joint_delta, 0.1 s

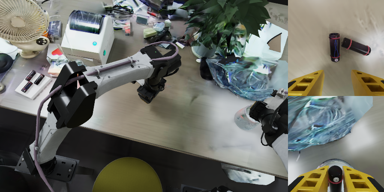R joints -22 81 43 -5 0 -1, 360 -441 112, 68 -27 -68, -36 -93 1, 17. L joints -42 132 114 -69 0 -106, 344 -13 59, 5 -4 -100, 89 -44 7, 38. Camera 24 -7 698, 43 3 -90, 20 -98 7

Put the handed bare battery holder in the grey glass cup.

R498505495509492499486 L499521483513501499501
